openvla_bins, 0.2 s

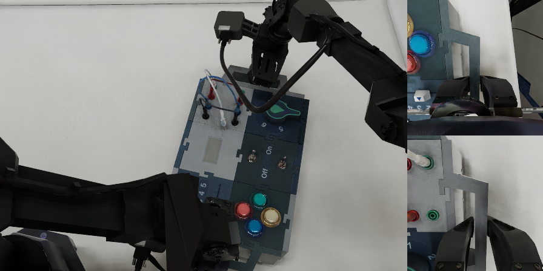R 110 -122 817, -19 42 89, 24 -85 46, 14. L 12 203 645, 1 45 89, -24 87 -44, 14. Camera 741, 0 -46 -89

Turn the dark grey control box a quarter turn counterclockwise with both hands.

128 127 129 129 128 128 45 128 128 128 128 128 129 47
